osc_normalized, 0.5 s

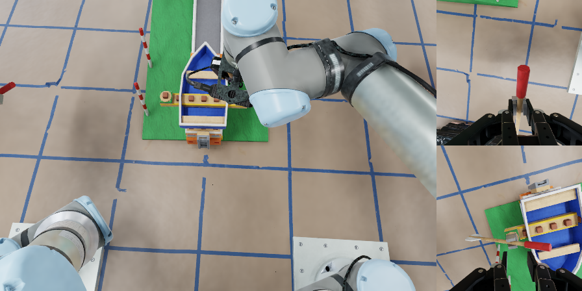R 421 -85 261, 25 -4 -97, 25 97 3, 33. L 344 452 283, 6 1 -100, -99 -15 -6, 23. Camera -4 -44 900, 39 1 -92, 5 -100 1

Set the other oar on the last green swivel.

[-0.002, 0.009, 0.006, -0.021, -0.026, 0.150, 0.22, 0.057, -0.177, 0.033, 0.011, -0.016, -0.022, 1.00]
